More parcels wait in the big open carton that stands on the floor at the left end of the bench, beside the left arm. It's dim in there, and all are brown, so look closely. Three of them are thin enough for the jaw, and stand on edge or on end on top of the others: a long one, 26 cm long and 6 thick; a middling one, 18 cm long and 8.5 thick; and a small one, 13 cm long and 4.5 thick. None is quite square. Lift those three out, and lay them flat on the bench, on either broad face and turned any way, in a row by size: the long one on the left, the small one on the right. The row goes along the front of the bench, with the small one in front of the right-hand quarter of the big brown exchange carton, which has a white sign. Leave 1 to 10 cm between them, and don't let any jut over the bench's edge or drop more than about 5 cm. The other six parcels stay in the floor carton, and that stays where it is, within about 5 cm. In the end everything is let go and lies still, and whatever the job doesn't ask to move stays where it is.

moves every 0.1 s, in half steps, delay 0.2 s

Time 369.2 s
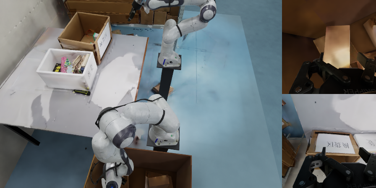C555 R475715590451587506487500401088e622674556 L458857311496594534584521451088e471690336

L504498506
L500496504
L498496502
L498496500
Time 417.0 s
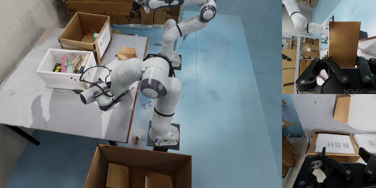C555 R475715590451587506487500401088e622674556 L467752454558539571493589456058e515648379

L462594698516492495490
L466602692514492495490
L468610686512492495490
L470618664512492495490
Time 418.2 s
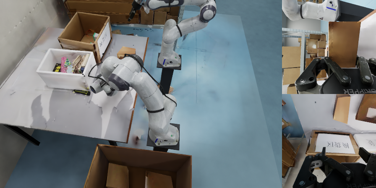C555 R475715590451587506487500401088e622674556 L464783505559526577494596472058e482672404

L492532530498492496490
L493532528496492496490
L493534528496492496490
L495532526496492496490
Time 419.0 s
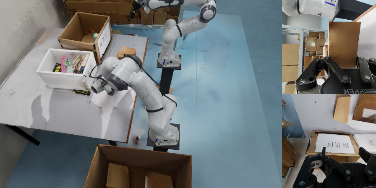C555 R475715590451587506487500401088e622674556 L463788510556526578496596471058e480675407

L496492494
L500492494
L502494494
L504492494
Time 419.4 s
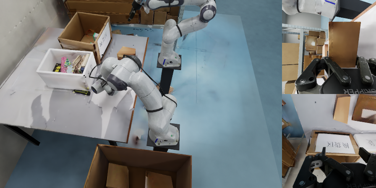C555 R475715590451587506487500401088e622674556 L462789510556526579496596471058e479676407

L504492496
L504492496
L504492496
L504494496
L504494494
L506496494
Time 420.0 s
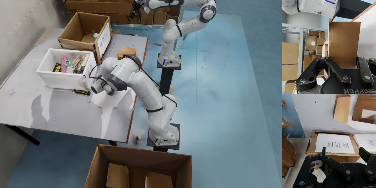C555 R475715590451587506487500401088e622674556 L462788510556526579496596471058e479676407

L506498496
L504500498
hold
hold
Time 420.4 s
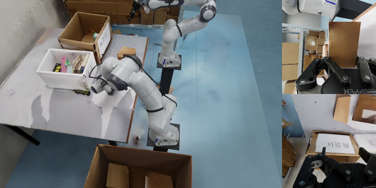C555 R475715590451587506487500401088e622674556 L462788510556526579496596471058e479676407

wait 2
L500508504
L500518506
L500526508
L501536510
L501534512500500500526
L499532512502500500526
L497528512502500502526
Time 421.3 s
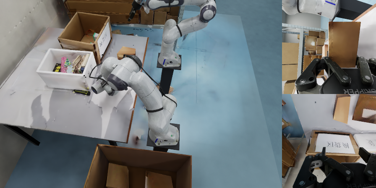C555 R475715590451587506487500401088e622674556 L463788509556526579497595470058e479676407

L495524512502500502520
L495524512502500504508
L493524510
L493524510
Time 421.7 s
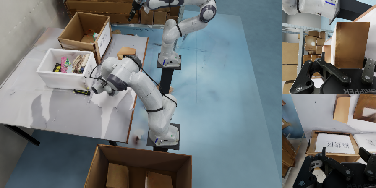C555 R475715590451587506487500401088e622674556 L464789509556526579498595470083e479676407

L493522510
L494516508
L498508506
L500502504
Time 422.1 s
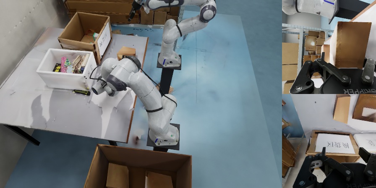C555 R475715590451587506487500401088e622674556 L463791510556526579497596471084e478678408

hold
L502506494498502500500
L501516488496500500500
L499526480
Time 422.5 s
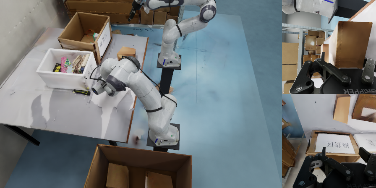C555 R475715590451587506487500401088e622674556 L462793511556526579496596472084e477679408

L499532474494502500500
L498530466
L496528462
L496518452
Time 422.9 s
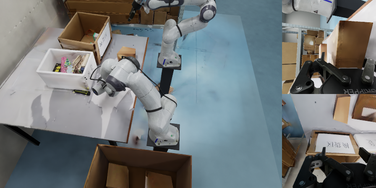C555 R475715590451587506487500401088e622674556 L462795510555527579496595470084e476680409

L495510444
L496500430
L500492418
L501470412
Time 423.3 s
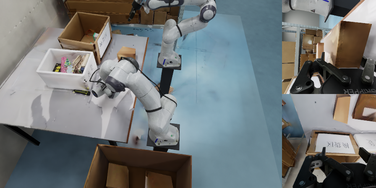C555 R475715590451587506487500401088e622674556 L460799507554528579496595469084e475681408

L503448408498506498500
L507420411498506498500
L512396413498506498500
L518412431496506498500
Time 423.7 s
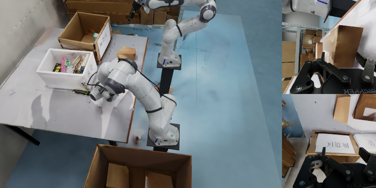C555 R475715590451587506487500401088e622674556 L457798499554528580496595470084e475680405

L523438445494504498500
L528466457492504496500
L528484464492506494500
L524492467492504494500
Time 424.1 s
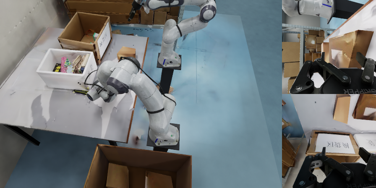C555 R475715590451587506487500401088e622674556 L456787494553527580494596472084e479673400

L520492469494504494500
L517488473494504494500
L511486479
L505488488
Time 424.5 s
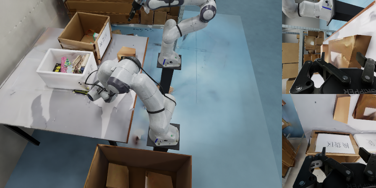C555 R475715590451587506487500401088e622674556 L458787492555528579495595470084e480671399

L502494496
hold
L500504502
L498504504
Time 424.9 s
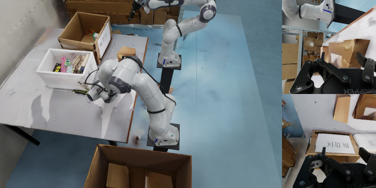C555 R475715590451587506487500401088e622674556 L459785489556529578496595468084e482669398

L498504504
L498504504
L496504504
L496504504
L496504504
L496504504
L496504504
L496504504
L496504504
L498504504
L498504504
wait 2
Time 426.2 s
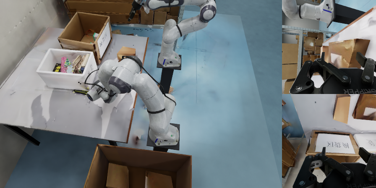C555 R475715590451587506487500401088e622674556 L459785489556529578496595468084e481669398

hold
hold
hold
hold
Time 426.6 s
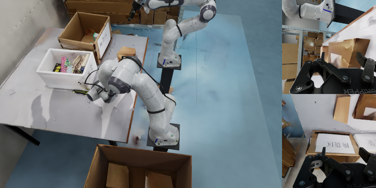C555 R475715590451587506487500401088e622674556 L459786490556528578496595468084e481670399

L499492488500500502487
L497486478500500502487
L493472446498500502487
L490458416496500504500
L493448370492502506500
